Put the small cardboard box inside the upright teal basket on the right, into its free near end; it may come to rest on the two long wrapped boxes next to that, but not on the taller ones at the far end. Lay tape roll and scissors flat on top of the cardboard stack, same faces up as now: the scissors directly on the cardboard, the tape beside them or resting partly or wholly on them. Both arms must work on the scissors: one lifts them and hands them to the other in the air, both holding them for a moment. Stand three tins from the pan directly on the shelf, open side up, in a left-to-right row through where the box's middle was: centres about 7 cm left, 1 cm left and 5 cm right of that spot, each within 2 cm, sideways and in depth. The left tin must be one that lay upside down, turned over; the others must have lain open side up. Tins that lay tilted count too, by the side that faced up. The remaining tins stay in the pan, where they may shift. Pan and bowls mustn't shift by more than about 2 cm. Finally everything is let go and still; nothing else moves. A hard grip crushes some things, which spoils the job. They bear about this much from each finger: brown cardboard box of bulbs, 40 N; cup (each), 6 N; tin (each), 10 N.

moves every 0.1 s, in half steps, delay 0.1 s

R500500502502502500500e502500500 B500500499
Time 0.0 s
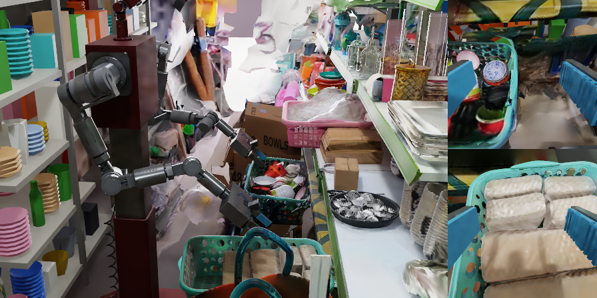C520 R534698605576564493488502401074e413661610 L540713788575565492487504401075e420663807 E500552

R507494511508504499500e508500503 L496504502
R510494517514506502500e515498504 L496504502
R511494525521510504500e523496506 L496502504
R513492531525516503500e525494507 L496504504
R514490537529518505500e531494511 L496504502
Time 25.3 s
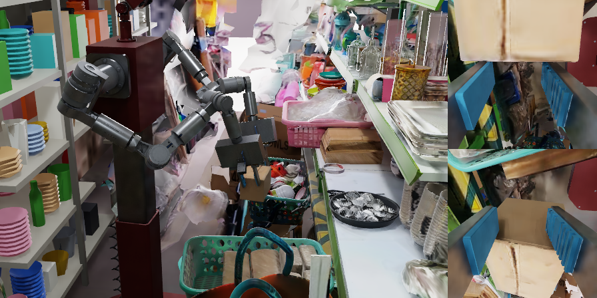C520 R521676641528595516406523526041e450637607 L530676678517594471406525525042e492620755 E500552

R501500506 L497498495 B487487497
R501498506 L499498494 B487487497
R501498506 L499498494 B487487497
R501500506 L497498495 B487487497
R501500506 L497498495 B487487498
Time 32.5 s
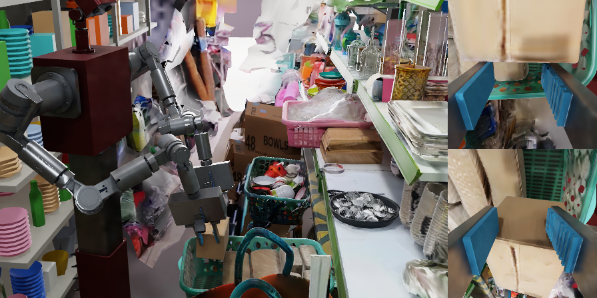C520 R489693577522595521403521511041e415642543 L493694614520595474403523510042e462635693 E500552

R493522506502492501500 L484518494499492502500
R495522505501492502500 L486520494499494502500
R495522505501494502500 L488520495498494501500e476518496
R496522507502494499500 L490520495498494501500e474520495
R496522507 L490522495
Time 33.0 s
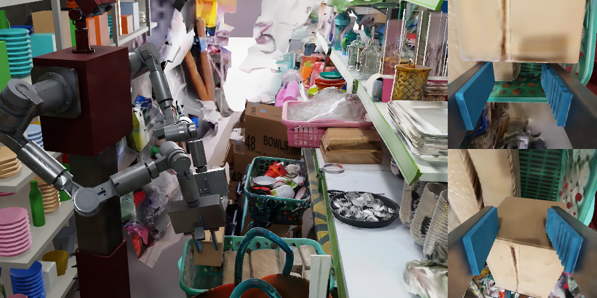C520 R488699577520595522402520505041e413643543 L489699615520595476402521504042e458639693 E500552

R495522505502498501500 L492522494
R498524507 L494522493497500503500
R500524506 L495522495
R498526507501500502500 L496524495
R500526506 L498524494
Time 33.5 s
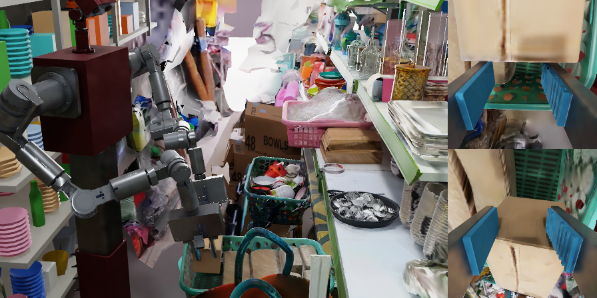C520 R487705577519596523402519504041e411645543 L488706615519595476402520503042e456641693 E500552

R500524508 L498524494499500502500
R500524506502500501500 L498522494
R500526506 L498522494
R500526506501500502500 L498524494e486508496
R500526506 L500524494e486506496
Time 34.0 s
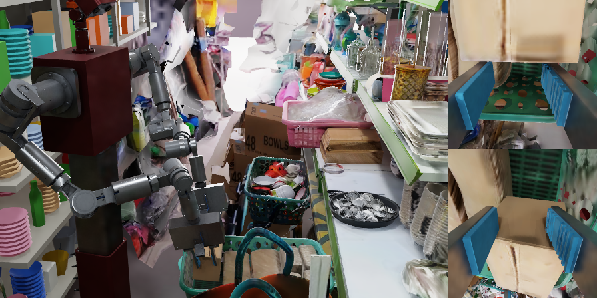C520 R487712577518596523402517503041e411645545 L487713615518595476402519503042e454642693 E500552

R502524506502500501500 L500524494497500503500
R502524506 L500522494
R500526506502500501500 L498522494
R500526506 L498524494
R502524506501500502500 L500524494499500502500
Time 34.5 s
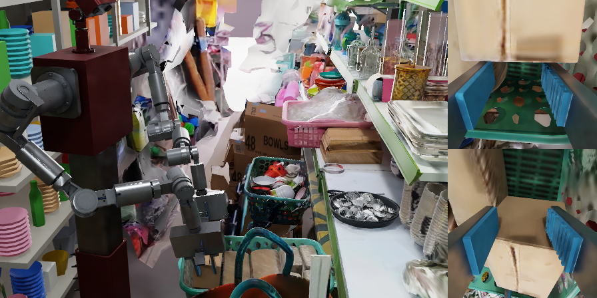C520 R487719577516596523401516504041e411645546 L487720615517595475402518503042e453643693 E500552

R502524506 L500522494
R502524506501500502500 L502522493
R502526506 L502522493
R502526508502500501500 L500522494499500502500
R502524506 L500522494
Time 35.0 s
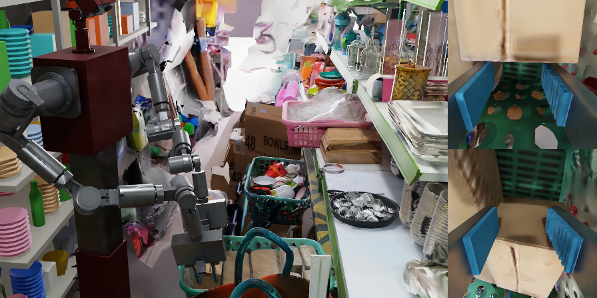C520 R487726577515596522401514504041e413645549 L488727615515596476401516503042e453642691 E500552

R502524506 L502522493
R502526506501498502500 L502522493
R502526506e517486510 L502522493499500502500
R502510501 L502512499
R502502493 L504500505
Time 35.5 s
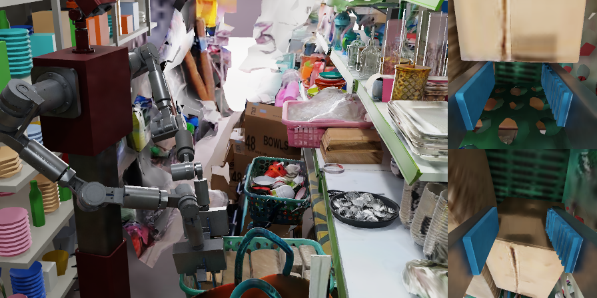C520 R487732577513597522401513503041e415643551 L488733615513596476401514503042e456638689 E500552

R502500491 L502498508e482528518
R500500492 L501500512e477530515
R502492491 L500492508
R502482493 L502482506
R503478495 L504480505
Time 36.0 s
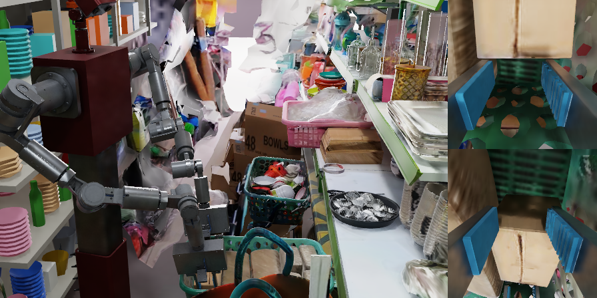C520 R487731577513596524401513503041e415643550 L488730615513596474401514502042e454641692 E500552

R503480497 L504482505
R503480497 L503482503e491510505
R503480497 L503480503e488510503
R502480499 L502480501
R502478499 L504480499
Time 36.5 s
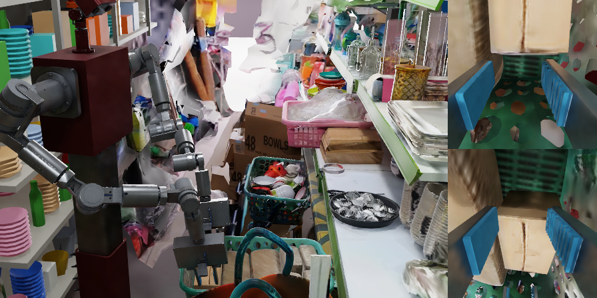C520 R488726576513596524401513503041e415643548 L489725616513596474401514502041e454643694 E500552

R502478499 L504480501
R504480499 L502478501
R502490499 L502488501
hold
hold
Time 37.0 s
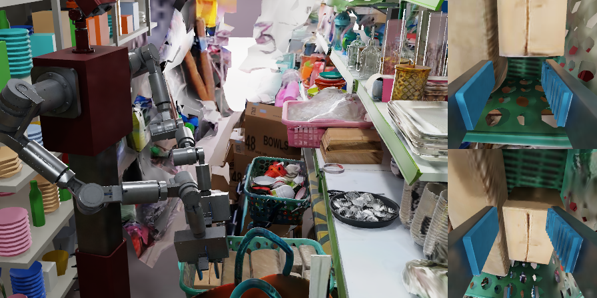C520 R489721576513596524401513503041e415642546 L489720616513596474401514502041e455642694 E500552

hold
L499494502501502502500e501502504
L491476505498506509500e509500508
L483452507496510516500e519496515
L474426512494518523500e528490517
L464398512491530526500e533486520
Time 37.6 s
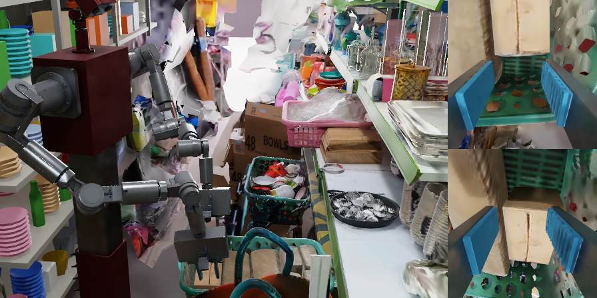C520 R489721576513596524401513503041e415642546 L486713617503596472401506509041e458641696 E500552

L455376517486540523500e536482523
L449362525481548520500e536482525
L450360535477554515500e536478523
L452368543477554509500e533478522
L459388547480550504500e528480519
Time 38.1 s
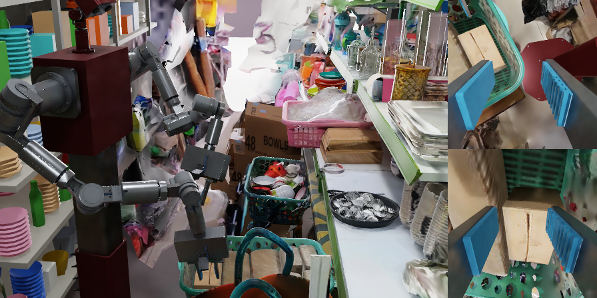C520 R488721576513596524401513503041e415642546 L474679624472589463414494550041e466637702 E500552

L471416544483542499500e520484513
L484452530489524499500e511492509
L495484512498508499500e505496503
hold
hold
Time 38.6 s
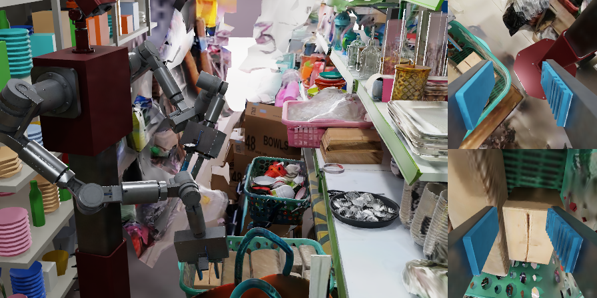C520 R488721576513596524401513503041e415642546 L468664631463585463429500570041e470634705 E500552

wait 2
R500496500500496500500e502498499
R502486501497486497500e503496497
R503472503493470491500e505494496
R502460506488456489500e507492494
R502452506484446488500e509490493
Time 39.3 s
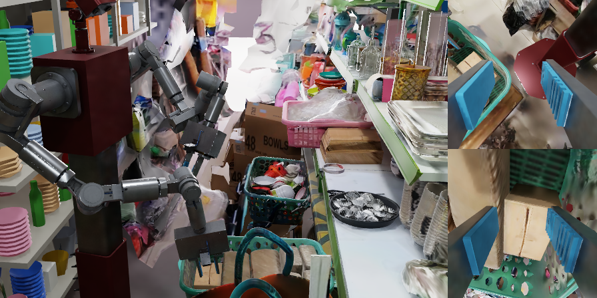C520 R489717577513596523402517486041e416641545 L468664631463585463429500570041e470634705 E500552

R499446504482438487500e510488493
R497440503481432485500e510488491
R494438500477428484500e509488489
R493438498475428484500e510486491
R490440495475428486500e512486490
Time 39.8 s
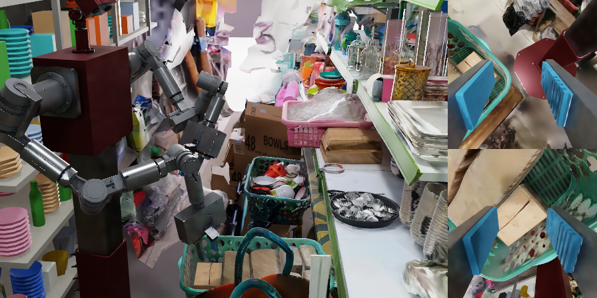C520 R488702578515598514433520429041e418638543 L468664631463585463429500570041e470634705 E500552

R488442493474432489500e510486491
R487448491474438491500e510486493
R489454491477444492500e508488491
R491462492481454493500e506490492
R492474494486468496500e505494495
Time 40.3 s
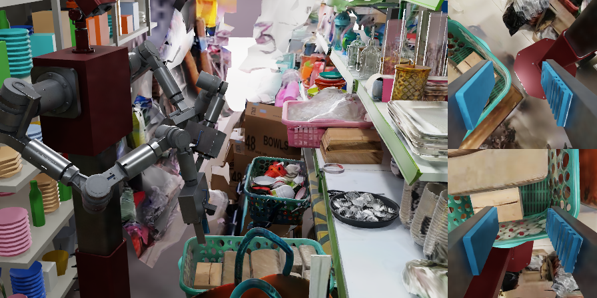C520 R485688576520598502486505401041e421634541 L468664631463585463429500570041e470634705 E500552

R495486495491482498500e501496498
R499494498496494499500e502500499
hold
hold
hold
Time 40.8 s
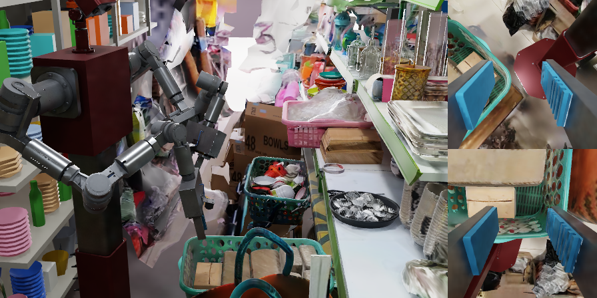C520 R485685575521598499498500400041e421633541 L468664631463585463429500570041e470634705 E500552

hold
B500505501
B500510502
B500514502
B500518502
B500518502
B500518502
B500518503
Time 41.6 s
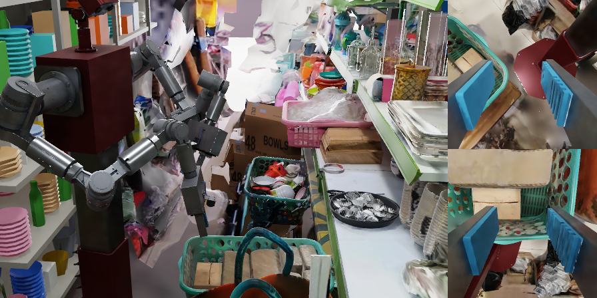C520 R486685580521598499498500400041e423633545 L469664636463585463429500570041e471634709 E500552

B500518503
B500519503
B500519503
B501519503
B501518503
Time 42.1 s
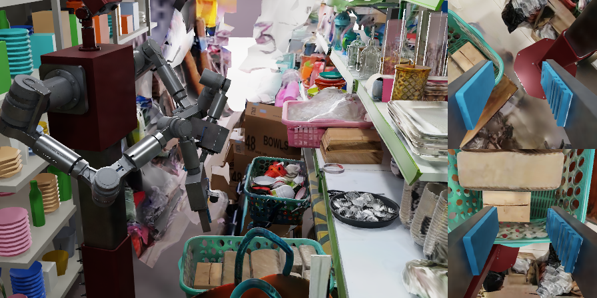C520 R488685587521598499499499400041e425633551 L471664643463585462428500570041e472634716 E500552

B501518503
B500518503
B500518503
B500518502
B500518502
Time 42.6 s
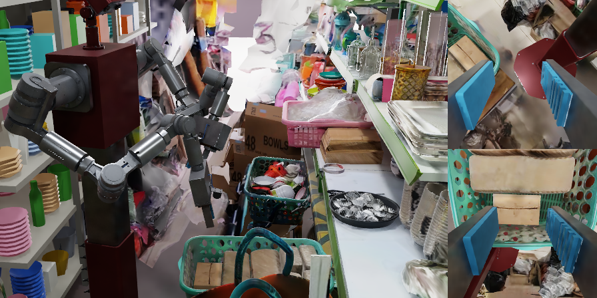C520 R490685593521598499500499400041e427633558 L473664649463585462428500569041e473634722 E500552

B501518503
B501518503
B501519503
B500519503
B500519503
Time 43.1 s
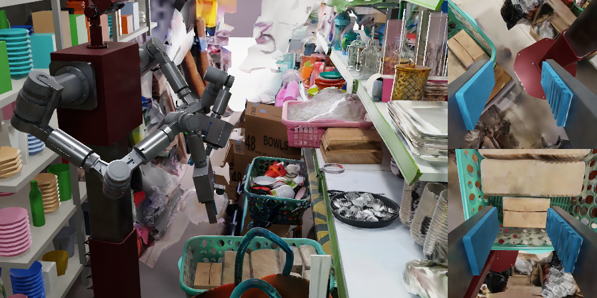C520 R492685600521598500500499400041e429633564 L474664655463585462427500569041e474634729 E500552

B500518503
B500518503
B501518503
B501518503
B501518502
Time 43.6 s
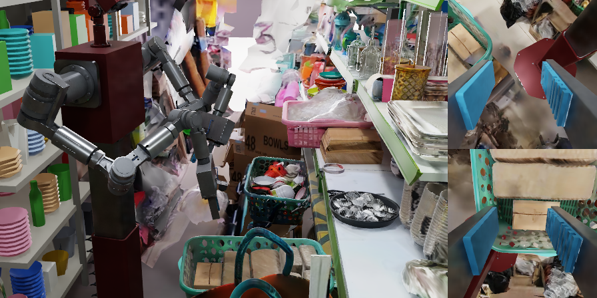C520 R494685606521598500501499400041e431633570 L476664662464585462427500568041e475634735 E500552

B500518503
B500518503
B500519503
B500519503
B501519503
